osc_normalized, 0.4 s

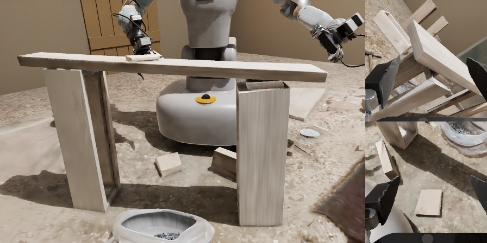R 255 -182 407, 53 49 -69, 62 -78 -6, 81. L 328 394 515, 92 -39 -8, -20 -63 75, 76. Camera 1198 171 643, -89 -23 -40, -23 97 -5

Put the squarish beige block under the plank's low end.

[-0.012, 0.214, -0.198, -0.071, 0.053, 0.092, -0.74, 0.030, -0.049, -0.047, -0.180, 0.034, 0.045, -0.54]
